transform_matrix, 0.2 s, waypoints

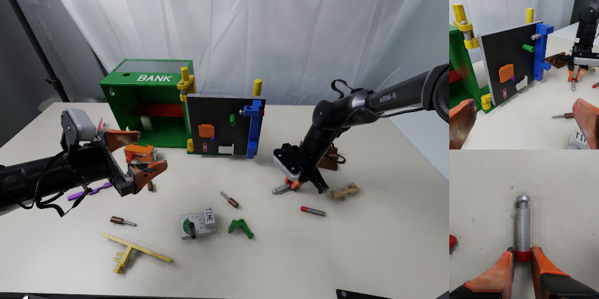R 325 -201 15, -6 17 -98, 93 37 0, 17. L 277 145 194, 63 -73 -26, -76 -65 -2, 100. Camera -14 -12 481, 72 0 -70, 0 -100 0
right matrix: -0.367 0.928 -0.062 0.325 0.913 0.372 0.166 -0.201 0.177 0.005 -0.984 0.015; gripper: 0.017
left matrix: 0.159 -0.758 0.633 0.277 -0.212 -0.652 -0.728 0.145 0.964 -0.019 -0.264 0.194; gripper: 0.100

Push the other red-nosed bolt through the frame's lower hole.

right matrix: -0.361 0.932 -0.043 0.328 0.917 0.363 0.165 -0.204 0.170 0.021 -0.985 0.030; gripper: 0.000
left matrix: 0.158 -0.759 0.632 0.277 -0.212 -0.651 -0.729 0.145 0.964 -0.019 -0.264 0.195
